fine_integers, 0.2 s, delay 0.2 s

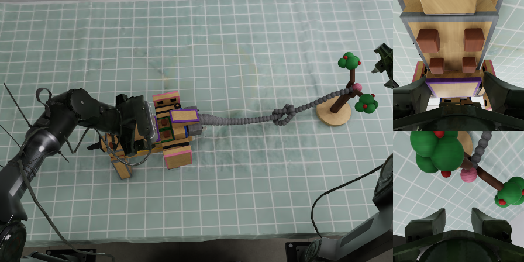R 417 -481 169, 40 -5 -92, 72 64 28, 38. L 306 99 128, 13 -51 -85, 98 19 3, 76. Camera 3 -12 856, 38 -1 -93, -3 -100 0
41697,-48076,16865,11743,24822,1820,3819,30615,9890,12763,17041,20462,-4443,7648

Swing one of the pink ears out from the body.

42277,-50026,20780,10950,23882,143,3842,31126,10612,17408,17552,19636,-4029,7726
